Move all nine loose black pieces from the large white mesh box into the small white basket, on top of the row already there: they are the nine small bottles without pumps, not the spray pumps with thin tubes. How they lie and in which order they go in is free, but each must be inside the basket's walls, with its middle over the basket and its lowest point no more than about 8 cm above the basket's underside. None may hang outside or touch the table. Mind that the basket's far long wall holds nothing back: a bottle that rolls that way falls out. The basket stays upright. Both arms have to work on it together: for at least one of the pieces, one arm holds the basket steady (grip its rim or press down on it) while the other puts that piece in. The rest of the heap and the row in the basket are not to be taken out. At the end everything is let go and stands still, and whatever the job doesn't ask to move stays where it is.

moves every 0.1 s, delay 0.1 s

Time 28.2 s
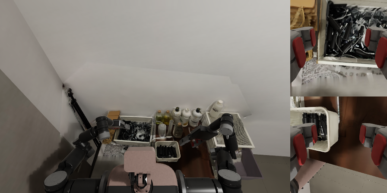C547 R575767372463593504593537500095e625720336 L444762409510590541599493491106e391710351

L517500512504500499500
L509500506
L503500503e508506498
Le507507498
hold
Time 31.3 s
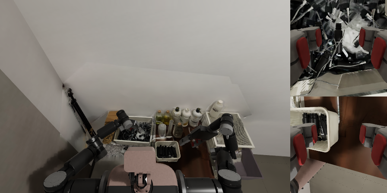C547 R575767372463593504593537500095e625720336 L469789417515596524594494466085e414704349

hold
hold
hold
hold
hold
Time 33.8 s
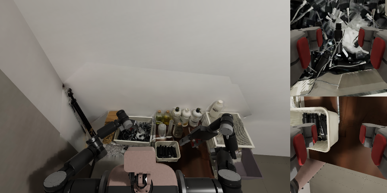C547 R575767372463593504593537500095e625720336 L469789417515596524594494466082e414704349

hold
hold
L499504499498501498462
L498508498495502496463
L498509498494502496500
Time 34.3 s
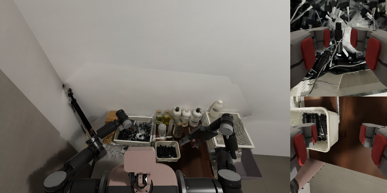C547 R575767372463593504593537500095e625720336 L469790417516596523594493466048e414704349

L498507499494502496505
L498507498494501496500
L499506498495501497500
L500506499498501498505e508484498
L500507500
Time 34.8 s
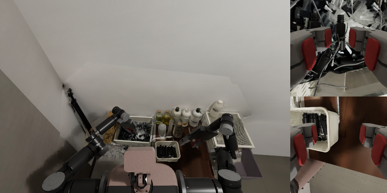C547 R575767372463593504593537500095e625720336 L467796415524597511592482464044e417695349

L499509500
L500510500
L501509500501500500505
L500510499
L500509499e479527504
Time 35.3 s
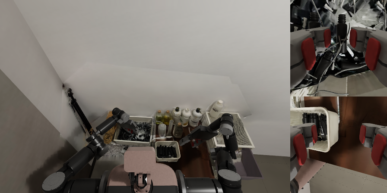C547 R575767372463593504593537500095e625720336 L468800415524596512591482464045e417696349

L500506500e481524504
L499505499501500499505e485516503
L499502500e488512502
L499503499e499501500
hold
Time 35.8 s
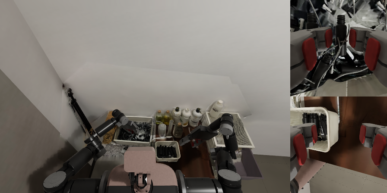C547 R575767372463593504593537500095e625720336 L468802416525596514591481463042e411703350

hold
hold
L499500500500500500487
L500499500500500500487
L500501499500500500494e504497499
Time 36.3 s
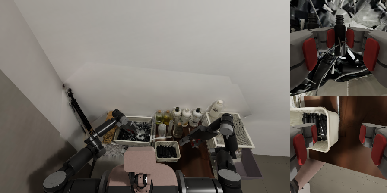C547 R575767372463593504593537500095e625720336 L468802416525596514591482463029e411703350

L500503500
L500504500e506497499
L500503500e505498499
L500502500500500500494e505498499
L500502500500500500495e505497499
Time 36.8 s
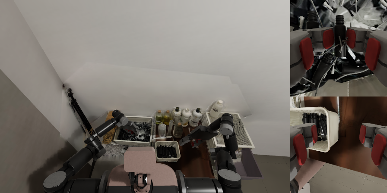C547 R575767372463593504593537500095e625720336 L468803416525596513591482464020e411703350

Le505497499
Le505497499
Le505497499
Le504497499
Le504496499
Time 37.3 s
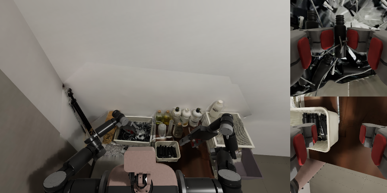C547 R575767372463593504593537500095e625720336 L468803416525596514591482464017e411704350

Le504496499
Le505497499
Le505497499
Le505497499
Le505497499
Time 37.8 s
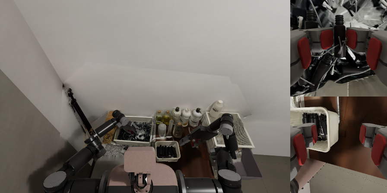C547 R575767372463593504593537500095e625720336 L468803416525596514591481464017e411703350

Le504496499
L500493500e503493500
L500485500e502492501
L502475500e502488501
L503467501e502484501
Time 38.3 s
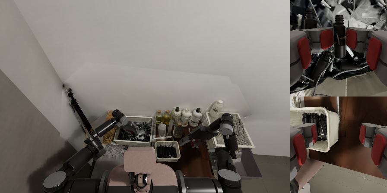C547 R575767372463593504593537500095e625720336 L468801414525596512591481463017e411702350

L505456502
L506448501
L506451501502500499500e504472499
L505458502e504475498
L502473502e509478496
